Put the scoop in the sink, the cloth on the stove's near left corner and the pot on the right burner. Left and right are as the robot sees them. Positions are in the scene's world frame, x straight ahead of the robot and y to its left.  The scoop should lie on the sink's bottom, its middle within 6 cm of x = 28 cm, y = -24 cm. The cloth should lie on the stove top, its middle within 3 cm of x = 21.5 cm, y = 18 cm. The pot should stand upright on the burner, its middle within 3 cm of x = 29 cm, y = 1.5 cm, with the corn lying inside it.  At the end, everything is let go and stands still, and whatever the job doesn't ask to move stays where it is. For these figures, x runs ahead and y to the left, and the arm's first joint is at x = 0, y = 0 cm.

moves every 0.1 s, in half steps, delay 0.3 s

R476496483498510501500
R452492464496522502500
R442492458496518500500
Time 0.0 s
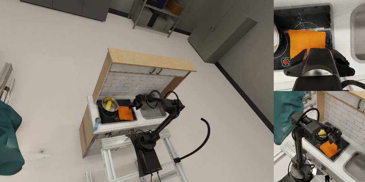C542 R583698403498599514404502474056

R437488456496516500500
R440490452494520501500
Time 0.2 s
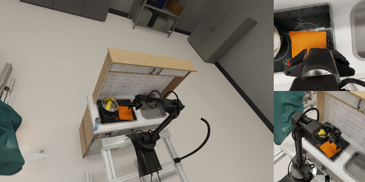C542 R581698402498599514402501481056

R441490456496518502500
R440492459496518500500
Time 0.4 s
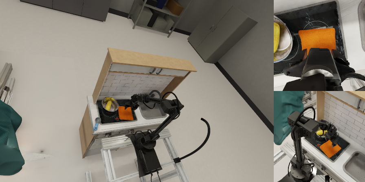C542 R574697399499599513401500489056

R438494458494520501500
R439494460496518500500
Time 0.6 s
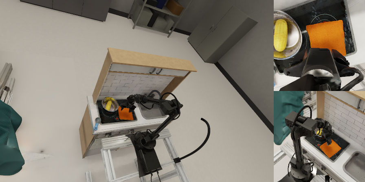C542 R568697394499599511400499497056

R436494463496518502500
R435500461494520501500
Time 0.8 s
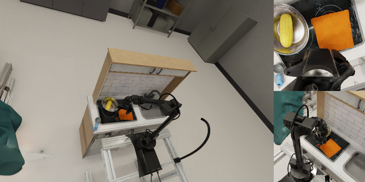C542 R563696389500600509400499505056

R436500463493520499500
R436502463495520498500
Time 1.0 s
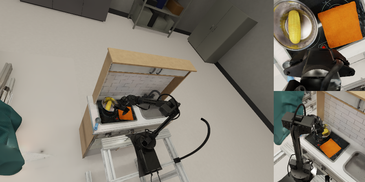C542 R557695386499600509401498512056

R436502463496520500500
R442502467494518501500
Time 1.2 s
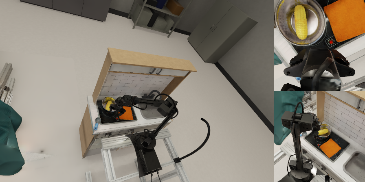C542 R551695383499600507402498519056

R461502477496512500500
R473508482496512500500
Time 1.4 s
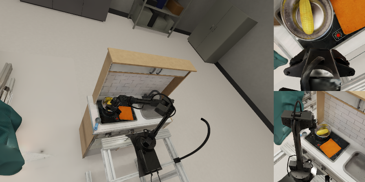C542 R544696380500600506404498527056

R475514482496514500500
R476516483497512499500
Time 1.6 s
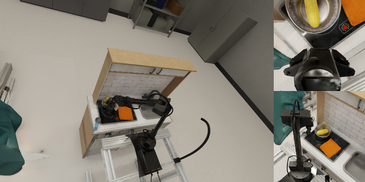C542 R539696377499600505405497531056

R479512486497508499500
R483508489496508500500
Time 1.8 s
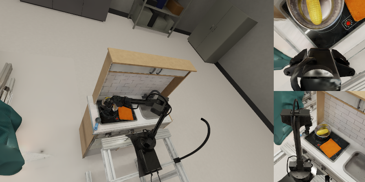C542 R536697376499600504406498535056

R484506490496508502500
R484506490498508501500
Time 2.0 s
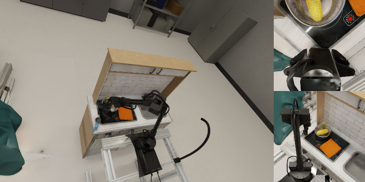C542 R535699375500600503408499538056

R483506489498508501500
R484508490498506501500
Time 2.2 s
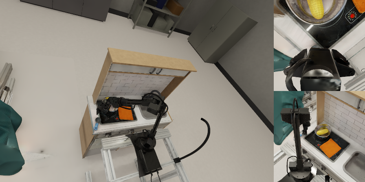C542 R533700374500600502408499540056

R486504491
R490500494
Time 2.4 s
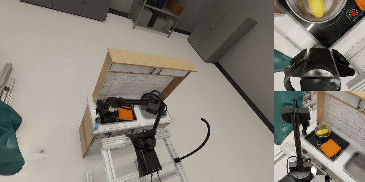C542 R532700374500600502409499542056

R493498495
R495498496
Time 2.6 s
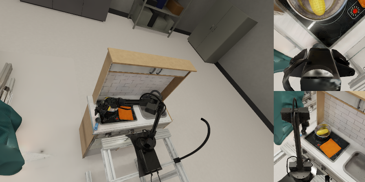C542 R531701373501600502409500543056

R494498496
R495498496
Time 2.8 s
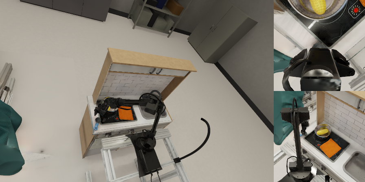C542 R531701373501600502409500542056

R496498497
hold
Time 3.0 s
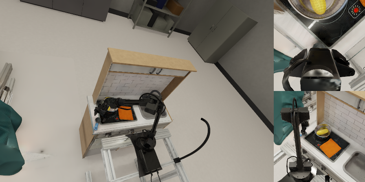C542 R531701373501600502410500543056

hold
hold
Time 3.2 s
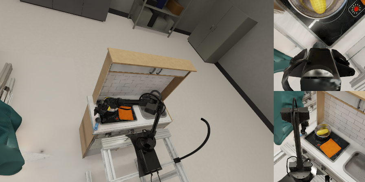C542 R531701373500600501410500543056

hold
R499518503
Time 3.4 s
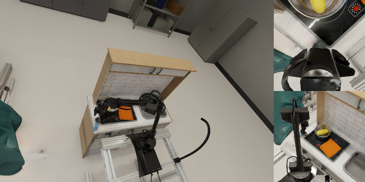C542 R530701372500600501410500544056

R502532504
R505534504
R505520502
R507518501
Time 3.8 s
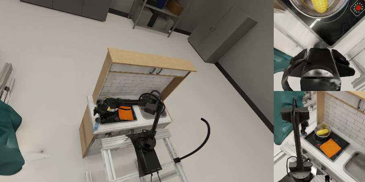C542 R530703373499600502410498544056

R506518504
R507520501
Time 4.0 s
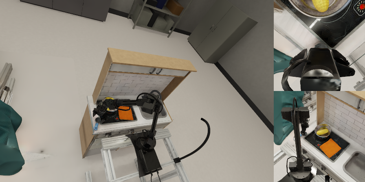C542 R529706373499600502410498544056

R507518501
R507518501
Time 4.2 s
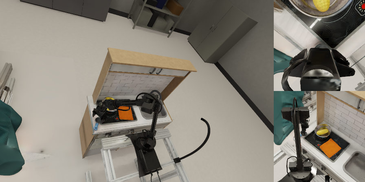C542 R529707373498600502410498544056

R505518502
R507518501
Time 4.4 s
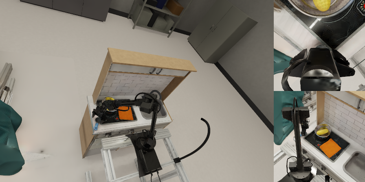C542 R529708373498600502410498544056

R507510501
R505508502
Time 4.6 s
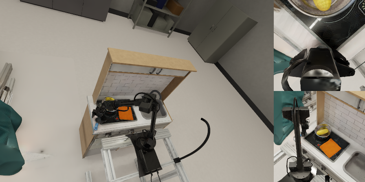C542 R529710373498600502410498544056

R505508502
R507508501
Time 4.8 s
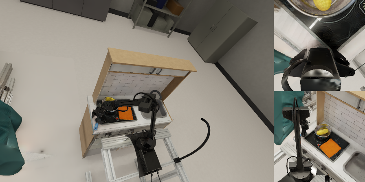C542 R529710373498600502410498544056

R507508501
R505508502
R505506502
R503504501
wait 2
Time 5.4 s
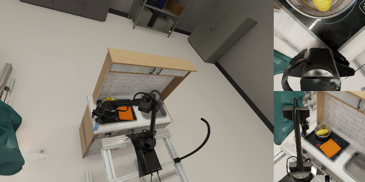C542 R529711374498600502410497544056

R504504498500502500493
R504508498500502500493
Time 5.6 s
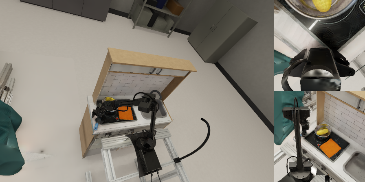C542 R529711374498600502410497545056

R502506499500500500486
R505504497499500498486
R503496496499500498486
